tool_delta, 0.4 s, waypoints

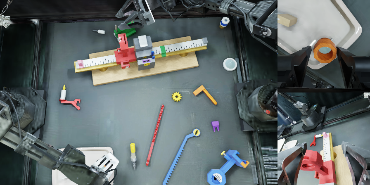R -64 662 435, -92 25 -31, -17 46 87, 65. L -134 849 -50, 0 100 1, 69 -1 72, 47. Camera 885, 0 96 27, 100 0 0

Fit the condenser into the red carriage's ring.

R500500500500500500500 L498500498500499500453
